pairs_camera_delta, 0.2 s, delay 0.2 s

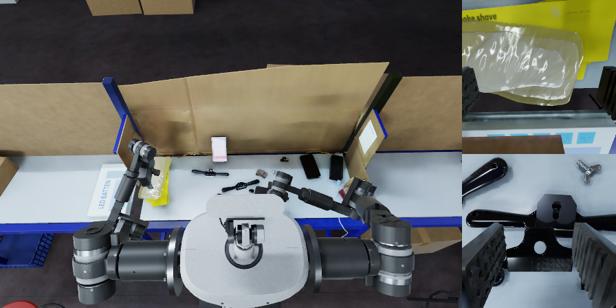R 180 194 1324, 1 12 99, 98 21 -3, 44. L -394 127 1330, 1 57 82, 0 82 -57, 80. Camera 1281, -2 -56 -83

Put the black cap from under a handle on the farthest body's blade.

R: position x=+5 y=+4 z=+1 rotation rx=+0.0 ry=+0.1 rz=+0.0 grip=-5 | L: position x=+0 y=+0 z=+0
